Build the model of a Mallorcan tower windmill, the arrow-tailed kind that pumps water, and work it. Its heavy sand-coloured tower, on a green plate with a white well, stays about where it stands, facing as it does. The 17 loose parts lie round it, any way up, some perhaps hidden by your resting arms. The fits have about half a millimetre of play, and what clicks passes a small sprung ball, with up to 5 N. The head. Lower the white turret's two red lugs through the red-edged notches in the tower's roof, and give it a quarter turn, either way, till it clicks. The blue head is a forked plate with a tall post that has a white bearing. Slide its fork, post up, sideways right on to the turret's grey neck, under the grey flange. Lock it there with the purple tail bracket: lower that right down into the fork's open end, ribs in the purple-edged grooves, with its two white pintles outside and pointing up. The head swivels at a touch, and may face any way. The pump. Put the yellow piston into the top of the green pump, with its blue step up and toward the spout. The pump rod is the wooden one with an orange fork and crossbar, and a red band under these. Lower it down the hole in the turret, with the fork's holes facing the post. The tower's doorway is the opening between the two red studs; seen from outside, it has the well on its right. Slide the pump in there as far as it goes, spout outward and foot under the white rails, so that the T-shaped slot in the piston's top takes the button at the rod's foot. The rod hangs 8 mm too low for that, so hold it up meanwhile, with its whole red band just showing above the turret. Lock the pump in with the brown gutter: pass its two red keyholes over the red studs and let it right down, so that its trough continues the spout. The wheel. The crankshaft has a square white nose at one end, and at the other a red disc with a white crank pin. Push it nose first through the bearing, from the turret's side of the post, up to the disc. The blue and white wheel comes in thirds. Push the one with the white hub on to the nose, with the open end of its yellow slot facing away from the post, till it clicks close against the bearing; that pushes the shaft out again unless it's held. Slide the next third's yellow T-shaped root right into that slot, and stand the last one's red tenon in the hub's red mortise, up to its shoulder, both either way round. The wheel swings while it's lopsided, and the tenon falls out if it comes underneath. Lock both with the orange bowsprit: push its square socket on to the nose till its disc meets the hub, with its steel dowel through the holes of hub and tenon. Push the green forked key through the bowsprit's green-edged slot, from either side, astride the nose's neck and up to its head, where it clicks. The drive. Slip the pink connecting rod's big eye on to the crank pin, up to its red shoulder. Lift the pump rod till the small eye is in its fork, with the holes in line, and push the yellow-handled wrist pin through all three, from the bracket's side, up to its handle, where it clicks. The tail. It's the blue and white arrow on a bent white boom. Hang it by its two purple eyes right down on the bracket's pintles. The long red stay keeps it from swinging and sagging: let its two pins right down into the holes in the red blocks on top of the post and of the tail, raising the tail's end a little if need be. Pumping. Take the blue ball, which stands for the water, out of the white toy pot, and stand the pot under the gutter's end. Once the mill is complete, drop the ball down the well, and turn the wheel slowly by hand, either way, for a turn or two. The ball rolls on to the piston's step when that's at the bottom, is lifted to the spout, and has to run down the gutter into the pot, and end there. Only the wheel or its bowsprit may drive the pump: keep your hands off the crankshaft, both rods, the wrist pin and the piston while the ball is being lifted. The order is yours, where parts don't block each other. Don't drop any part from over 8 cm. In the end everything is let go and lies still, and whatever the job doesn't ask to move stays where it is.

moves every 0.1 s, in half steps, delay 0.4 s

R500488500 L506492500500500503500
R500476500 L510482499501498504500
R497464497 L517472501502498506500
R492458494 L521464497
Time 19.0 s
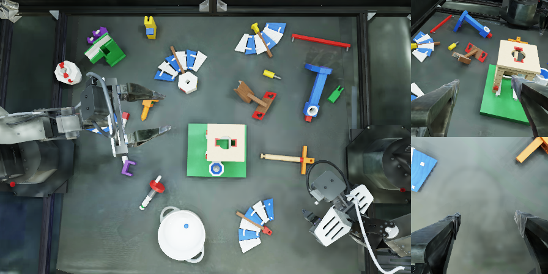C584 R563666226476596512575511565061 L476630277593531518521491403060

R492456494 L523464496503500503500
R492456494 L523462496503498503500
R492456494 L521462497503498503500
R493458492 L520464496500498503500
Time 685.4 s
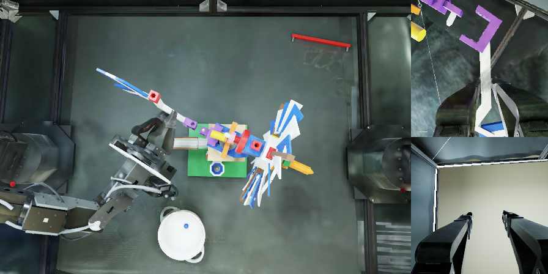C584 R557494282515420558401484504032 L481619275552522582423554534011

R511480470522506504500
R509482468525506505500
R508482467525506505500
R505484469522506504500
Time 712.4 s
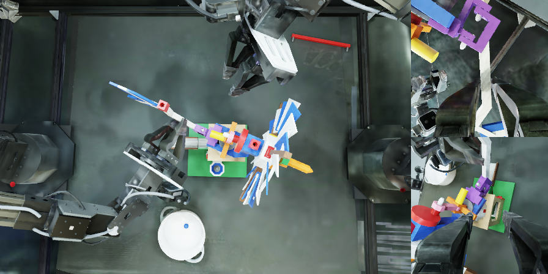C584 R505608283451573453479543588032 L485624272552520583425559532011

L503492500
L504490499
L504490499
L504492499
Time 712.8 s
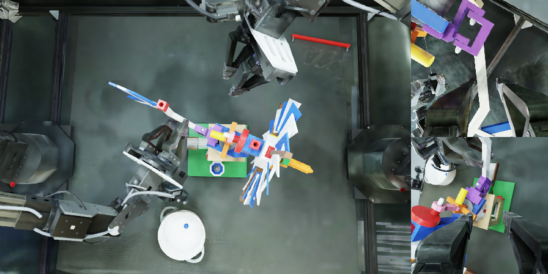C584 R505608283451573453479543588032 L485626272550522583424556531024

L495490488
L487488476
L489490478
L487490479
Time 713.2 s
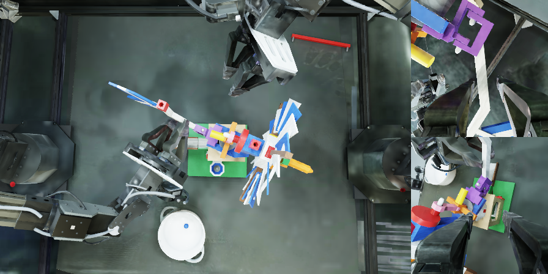C584 R505608283451573453479543588032 L485626272551522583424556532025

L486492483
L484492482
L487494482
L487494485
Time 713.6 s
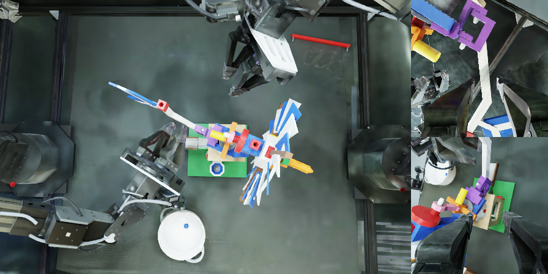C584 R505608283451573453479543588032 L483624269551521583424557532025

L488494486
L487494488
L488496489
L492498494
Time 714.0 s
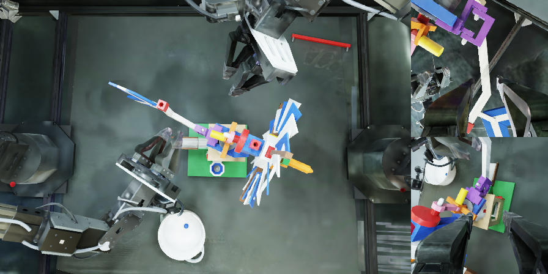C584 R505608283451573453479543588032 L482623266551521583424557532025

L496498498
L496498501
L496498501
L496500501
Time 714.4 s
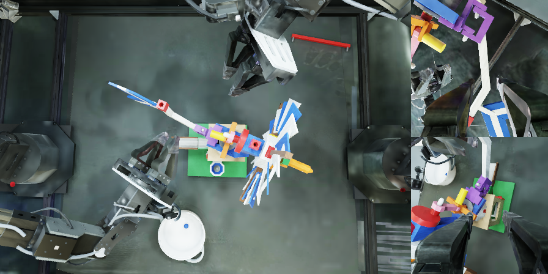C584 R505608283451573453479543588032 L480623264551521583424557532025

hold
hold
hold
hold
hold
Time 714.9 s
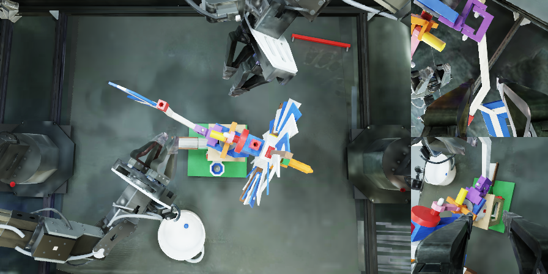C584 R505608283451573453479543588032 L480623264551521583424557532025

R501500502502500499496
hold
hold
hold
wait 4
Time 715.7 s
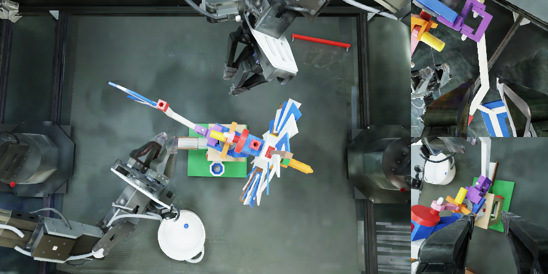C584 R505608284452574453479542588029 L480623264551521583424557532025

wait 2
R504506510500502500500
R516526542504508502500
R539554588510514505500
R573582633515524505500
R611600664521532503500
R643612664527534500500
R671620648529532496500
R691624622529530493500
R698620590526528490500
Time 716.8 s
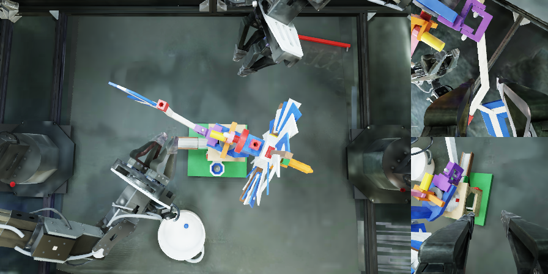C584 R515621303445576465487534593029 L480623264551521583424557532025

R692610559524526487500
R668594529518520487500
R634574505511514488500
R587548493506510492500
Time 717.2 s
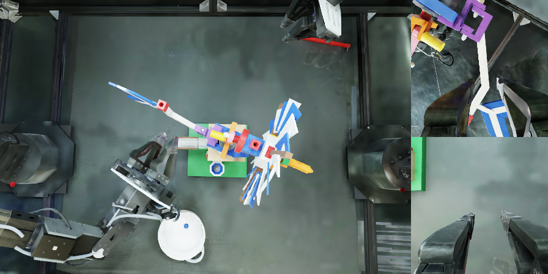C584 R547643327443582489504516599029 L480623264551521583424557532025

R542524490503504495500
R518512490
R508508491
R506506489
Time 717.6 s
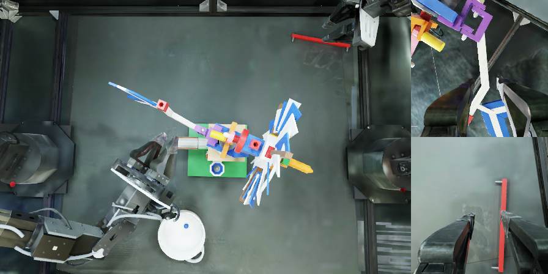C584 R571656331448586502515506599029 L480623264551521583424557532025

R506506489
R505504490
R506504495
R506502498
hold
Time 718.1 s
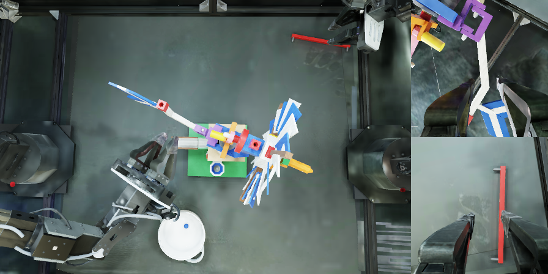C584 R573657331449586503515505599029 L480623264551521583424557532025

hold
hold
hold
R516514512503504500500
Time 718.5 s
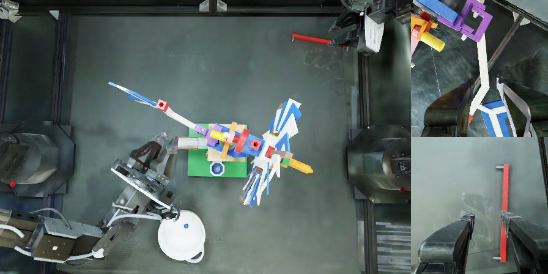C584 R573657330450586502515506599029 L480623264551521583424557532025

R550536536507508499500
R563546546510512499500
R543536529503510500500
R515520508
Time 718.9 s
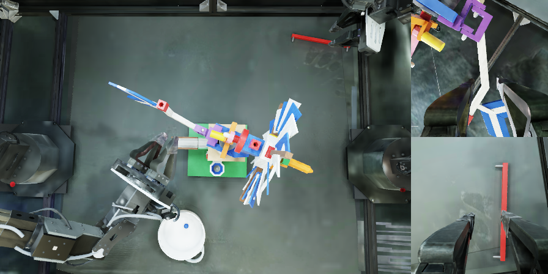C584 R574657330450586503514505599029 L480623264551521583424557532025

R496512498
R496510498
R496508498
R496508498
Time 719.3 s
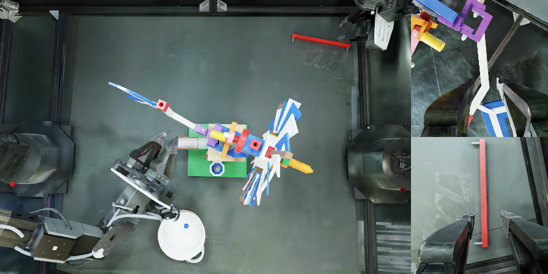C584 R582662336450586510520500598029 L480623264551521583424557532025

R497506500
hold
hold
hold
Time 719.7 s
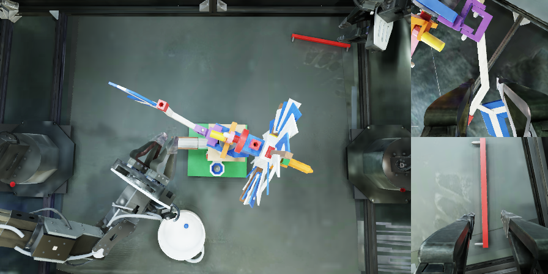C584 R582663336450586509520501598029 L480623264551521583424557532025

hold
R494508502
R490516501
R489522502
R487522501
R489520499
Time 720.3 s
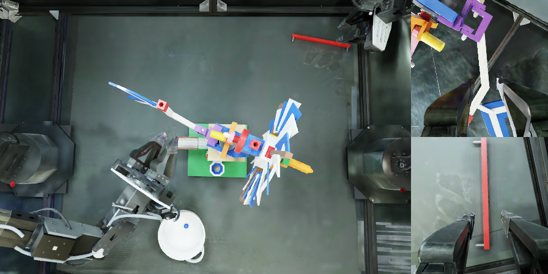C584 R582663336450586509520501598029 L480623264551521583424557532025

R492518499
R495516497
R495514497
R493514498
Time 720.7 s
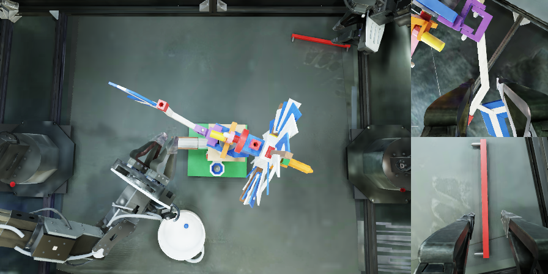C584 R580667337450586509520501598029 L480623264551521583424557532025

R495514497
R494512500
R496512498
R496510498
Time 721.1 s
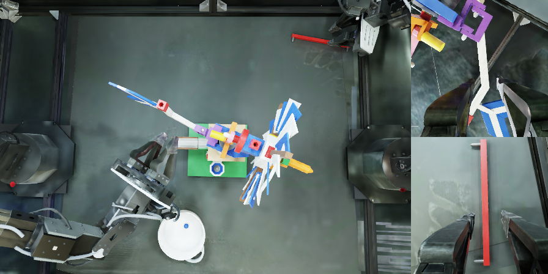C584 R578669337450586509520501598029 L480623264551521583424557532025

R497508497
R497508497
R496510495
R496508498
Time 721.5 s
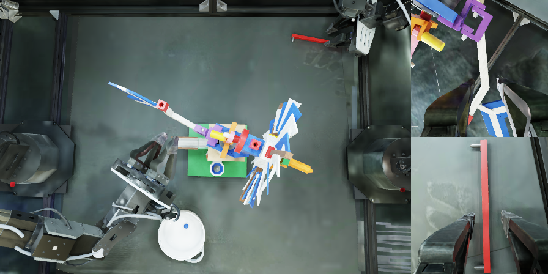C584 R578671337450586509520501598029 L480623264551521583424557532025

R497510497
R497508497
R496508498
R497508497
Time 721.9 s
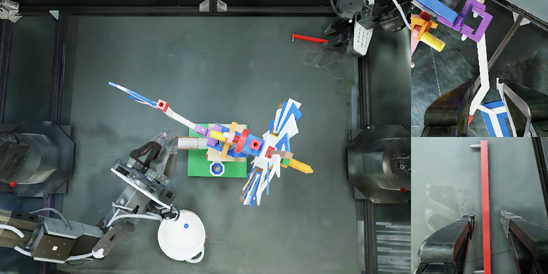C584 R577672337450586509520501598029 L480623264551521583424557532025

R496508498
R497508497
R499506496
hold
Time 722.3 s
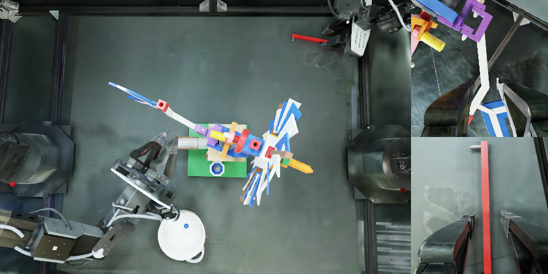C584 R576674337450586509520501598029 L480623264551521583424557532025

R500502497
hold
R500500497497500500478
R502500496497500500478
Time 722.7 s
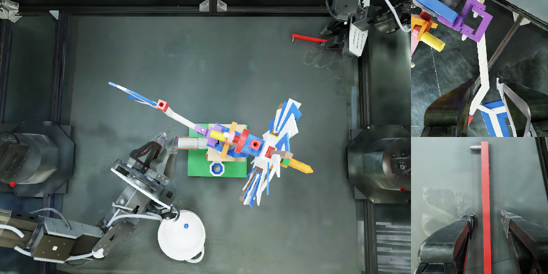C584 R576674337450586509520501598029 L480623264551521583424557532025

R502500499500500500489
hold
hold
hold
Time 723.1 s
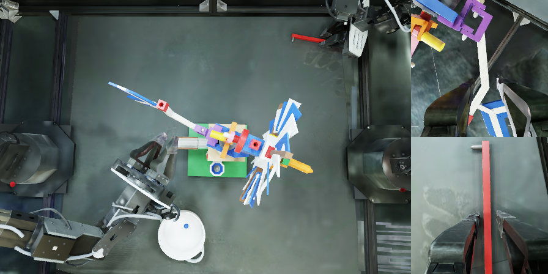C584 R576675337450586508519501598008 L480623264551521583424557532025

R500500500500500500493
R500500500500500500493
R500500500500500500493
hold
hold
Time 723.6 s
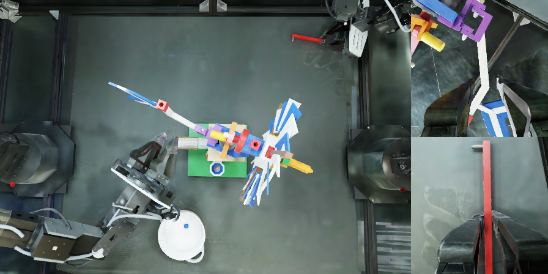C584 R576675337450586509519501598008 L480623264551521583424557532025

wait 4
R500496500 L494490502497502500500
R500492500 L486480505494504500500
R501488502 L481474506493506501500
R500484500 L480474504491508502500
R500480503 L480476504491508502500
R500478506 L480476504491508502500
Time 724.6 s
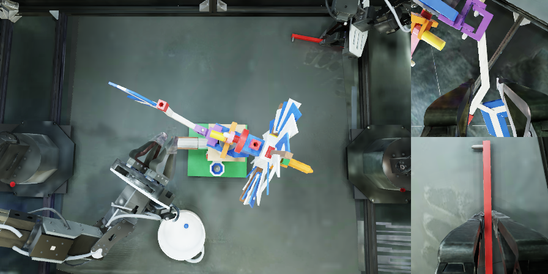C584 R576675337450586508519502598007 L479621264552522583425558532025

R501478507 L480476504491508502500
R501480507 L487486503494506502500
R499476508 L487488503494506502500
R501472510 L484486503494506502500
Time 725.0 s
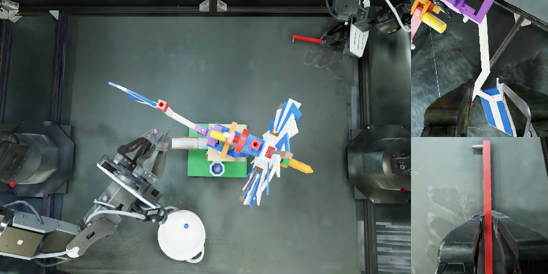C584 R576674336450586507519503598007 L476616265556527579426559532025

R499466511 L481480503493508501500
R499464511 L480480504491508502500
R499464511 L480480504491508502500
R499464511 L481480506491508502500
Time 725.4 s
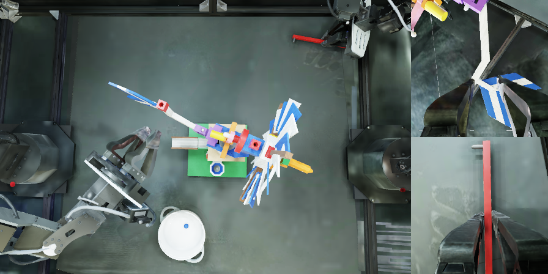C584 R576672335450586507519503598007 L473613265558530576427560533025

R499466511 L481480506491508502500
R499470511 L488488505494506502500
R492474515507498499494 L487490506493504504500
R482474519510496499493 L485488507494506505500
